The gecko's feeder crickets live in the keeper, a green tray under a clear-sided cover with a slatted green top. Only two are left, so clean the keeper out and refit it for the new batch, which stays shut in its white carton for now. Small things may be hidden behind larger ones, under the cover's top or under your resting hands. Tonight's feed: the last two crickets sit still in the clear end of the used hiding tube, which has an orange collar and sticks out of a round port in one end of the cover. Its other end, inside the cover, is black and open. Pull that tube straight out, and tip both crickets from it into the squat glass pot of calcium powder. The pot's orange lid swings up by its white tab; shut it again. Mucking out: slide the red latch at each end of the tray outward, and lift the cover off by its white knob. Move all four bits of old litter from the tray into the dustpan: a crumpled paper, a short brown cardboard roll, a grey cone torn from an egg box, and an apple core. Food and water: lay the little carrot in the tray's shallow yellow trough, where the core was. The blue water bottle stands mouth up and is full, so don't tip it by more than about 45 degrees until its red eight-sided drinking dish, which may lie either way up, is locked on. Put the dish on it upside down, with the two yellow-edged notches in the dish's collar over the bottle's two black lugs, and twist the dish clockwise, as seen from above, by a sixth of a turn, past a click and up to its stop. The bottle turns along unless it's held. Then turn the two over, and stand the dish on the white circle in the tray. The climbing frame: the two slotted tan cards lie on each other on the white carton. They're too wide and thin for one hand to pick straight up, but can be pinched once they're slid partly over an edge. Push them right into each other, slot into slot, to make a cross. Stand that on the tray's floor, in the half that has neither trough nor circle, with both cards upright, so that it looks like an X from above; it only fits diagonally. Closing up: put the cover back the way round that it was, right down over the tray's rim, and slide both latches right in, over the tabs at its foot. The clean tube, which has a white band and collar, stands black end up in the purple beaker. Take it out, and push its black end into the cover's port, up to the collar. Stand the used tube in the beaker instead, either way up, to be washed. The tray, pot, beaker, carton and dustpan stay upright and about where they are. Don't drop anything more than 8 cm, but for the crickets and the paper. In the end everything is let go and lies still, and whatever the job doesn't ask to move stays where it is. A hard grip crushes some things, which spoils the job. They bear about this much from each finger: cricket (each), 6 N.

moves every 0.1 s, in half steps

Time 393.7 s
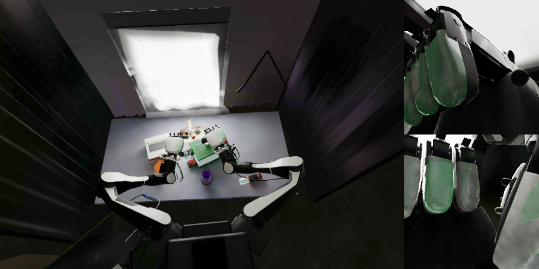C559 R512764400439574530533557425032 L477765390575549545486445582055

R488510499495508514490
R488508499497506514490
R492508499497506512490
R496504500499504508490
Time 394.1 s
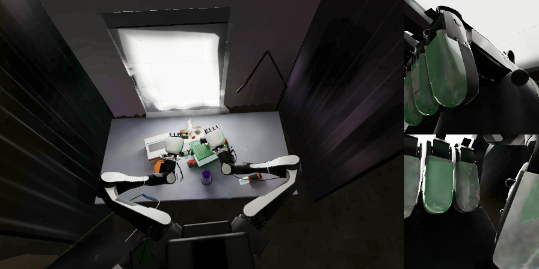C559 R510766399435569530525557422032 L477765390575549545486445582055

R494504500498504506490
R494502498498504506490
R492504497497504508490
R490502497499504510490
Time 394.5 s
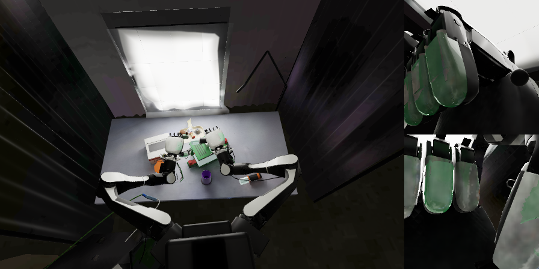C559 R509766399432567530521557420032 L477765390575549545486445582055

R490504495499506508490
R490504495497506508490
R490504495497504508490
R490504495497504508490
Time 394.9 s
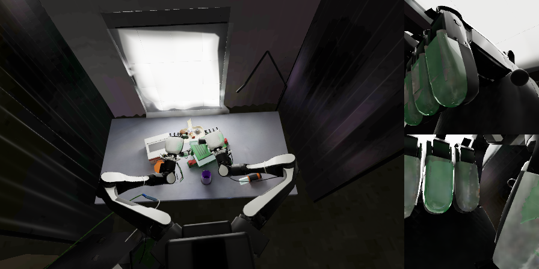C559 R508767398430564531515556419032 L477765390575549545486445582055

R494504498499504508490
R496502498
hold
hold
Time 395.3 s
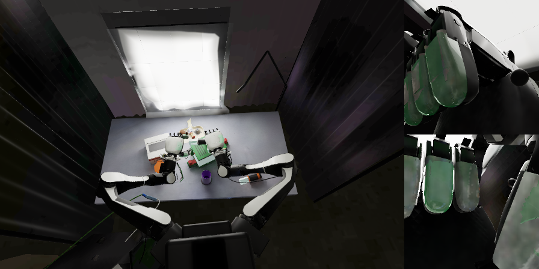C559 R507768398429563532513556418032 L477765390575549545486445582055

hold
hold
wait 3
L509512513498504504500
L516522523498508506500
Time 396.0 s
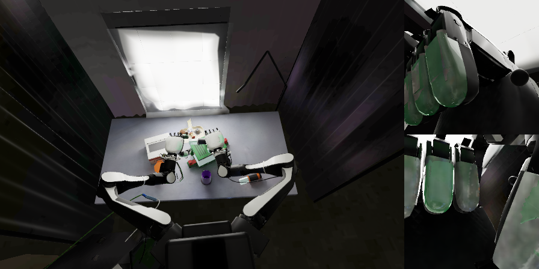C559 R507768398429562532513556418032 L477766392574550544488445583055

L522524526497508508500
L519516517498506506500
L517514511
L513514511
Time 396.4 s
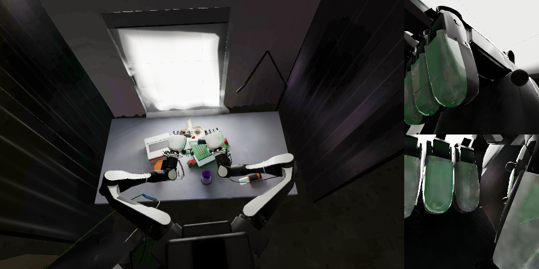C559 R507768398429562532513556418032 L479769395574553541492446584055

L511516511
L511516509
L511514507
L510514507
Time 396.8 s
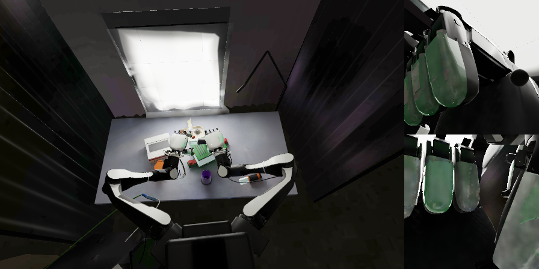C559 R507768398429562532513556418032 L481772397574553541493446584055

L510514507500502502500
L508510505500502502460
L506506500500502500460
L504502498500500500460
